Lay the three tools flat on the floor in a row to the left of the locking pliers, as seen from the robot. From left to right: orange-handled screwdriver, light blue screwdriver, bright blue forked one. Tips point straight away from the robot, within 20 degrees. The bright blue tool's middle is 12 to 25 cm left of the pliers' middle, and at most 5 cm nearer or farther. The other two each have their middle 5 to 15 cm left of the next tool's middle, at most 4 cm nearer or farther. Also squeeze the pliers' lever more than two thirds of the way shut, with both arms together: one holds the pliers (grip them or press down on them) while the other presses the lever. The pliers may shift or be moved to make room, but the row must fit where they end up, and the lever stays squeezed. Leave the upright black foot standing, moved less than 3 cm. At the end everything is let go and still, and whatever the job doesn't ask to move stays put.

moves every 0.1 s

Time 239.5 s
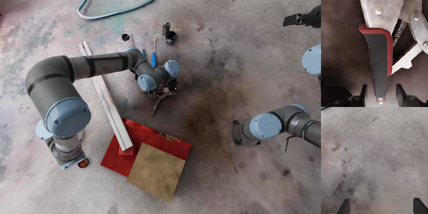C574 R633660382498588548600502501087 L479762349458591501503502400045

L497506500
L498505500
L498504500499500501460
L499503500499500501460
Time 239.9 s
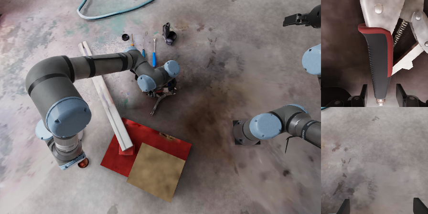C574 R633660382498588548600502501087 L479763349458591501503502400045

L499502500499500501460
hold
L500500501500500500470
L500500500500500500476
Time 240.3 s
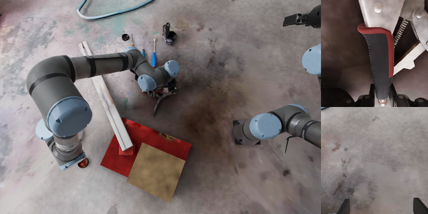C574 R633660382498588548600502501087 L479763349457590500503501400024

L500496500492500500476
L500493500485500500476
L500493500485500500490
L500494500488500499490
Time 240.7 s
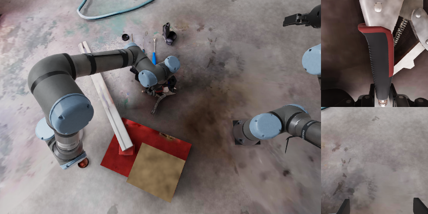C574 R633660382498588548600502501087 L479762349457590492503493400024

L501496500493500499490
L501497500496500499490
L501498500
L504499503499498500490
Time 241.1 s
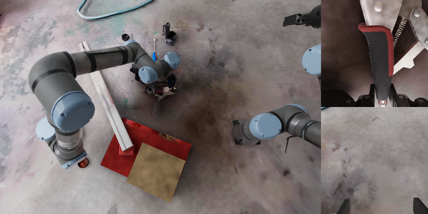C574 R633660382498588548600502501087 L479761349458590488503488401024

L515499511500492499490
L530499524501484499490
L546498539502474498490
L561498554503464497490
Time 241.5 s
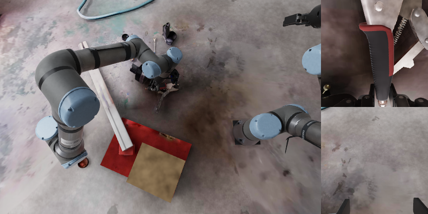C574 R633660382498588548600502501087 L485761354460590483514488402024

L571498567502456497490
L577499577502449498490
L576500582501446499490
L572501583499445500490
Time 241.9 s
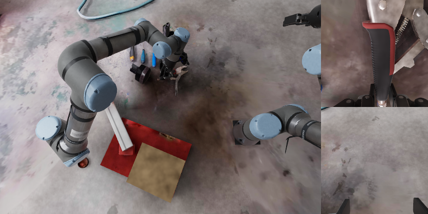C574 R633660382498588548600502501087 L503761371472591471551488415024

L563502579498447501490
L553502572497452502490
L542502560497459502490
L529502545498470502490
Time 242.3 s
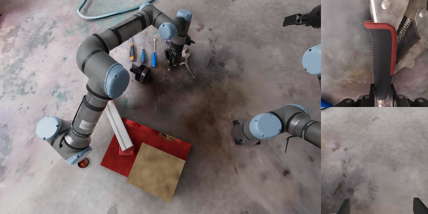C574 R633660382498588548600502501087 L517761389485590460581487442024

L518502529498480502490
L510501516499489501490
L505501508500494501490
L503501504
